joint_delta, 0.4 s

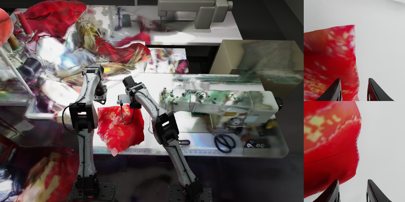R joints 34 147 136 -61 5 -63, 483 73 52, 31 11 -95, 94 9 32, 31. L joints 4 144 137 -85 0 -91, 478 263 72, -1 0 -100, 100 9 -1, 30. Camera -120 -45 984, 56 2 -83, 4 -100 1

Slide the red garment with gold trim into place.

R494532550478498496499 L503564563460498506500
